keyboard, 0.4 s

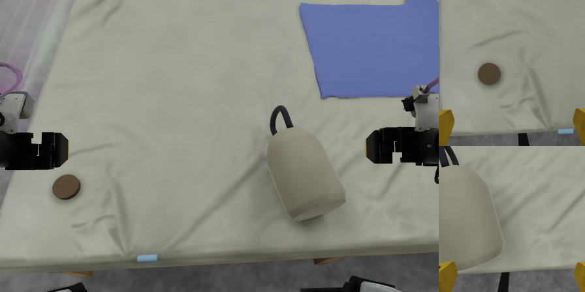R 364 513 276, 0 90 44, 100 -1 1, 94. L -342 508 262, 0 89 46, 100 -1 1, 94. Camera 822, 2 88 47, 100 -2 0

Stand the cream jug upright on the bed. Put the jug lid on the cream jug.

R> a25 f8 w34 k1 q1 x13 L> a13 f37 i2 e2
